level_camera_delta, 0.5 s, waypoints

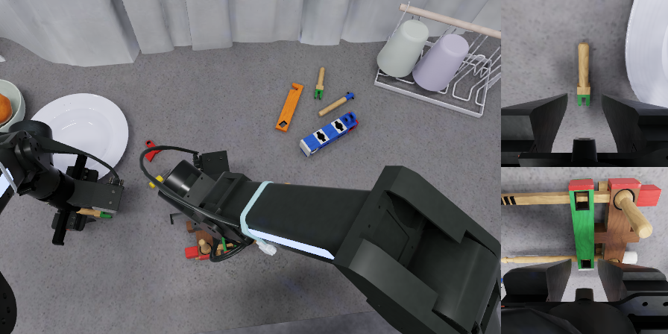R -47 679 197, -6 94 33, -99 0 -16, 33. L -306 723 207, 16 99 -1, 10 0 99, 41. Camera 756, 1 92 38, 100 -1 0

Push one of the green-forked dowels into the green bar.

R500500500500500500499 L504522499500499500499
